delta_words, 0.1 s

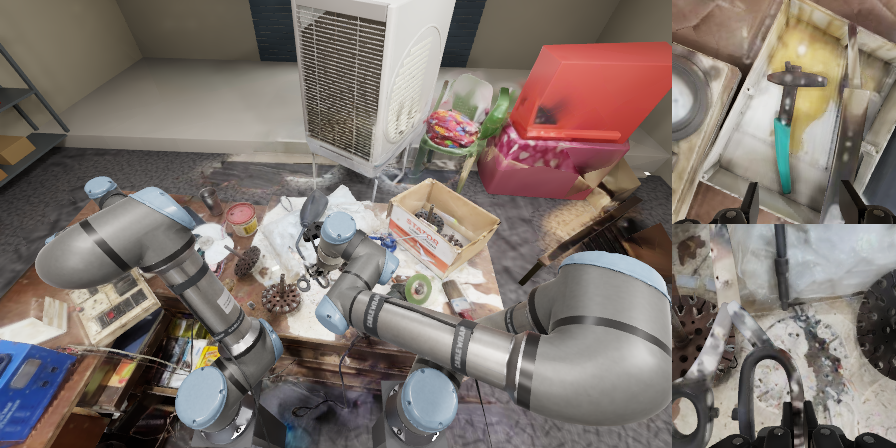R -44 784 476, -14 97 21, 86 2 51, 10. L -735 869 663, -8 99 7, 38 -4 92, 58. Camera 955, -1 76 65, 100 1 0

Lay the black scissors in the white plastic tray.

R left 50 up 64 away 8 tipaway 2 ccw 11 tipleft 2 close 10 L right 0 tipaway 0 open 1
